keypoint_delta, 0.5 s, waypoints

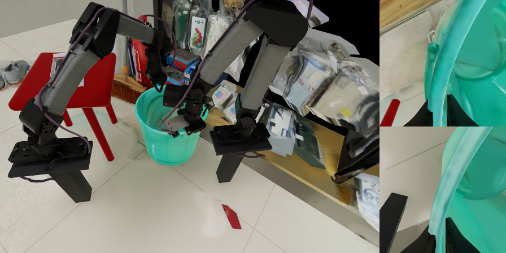R 48 577 486, -3 99 11, -51 -11 85, 6. L -93 578 736, 12 99 -6, 48 -11 -87, 9. Camera 859, 7 75 66, 100 -9 0

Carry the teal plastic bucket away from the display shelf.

R499456499494500500502502490 L498456499495501509504499494
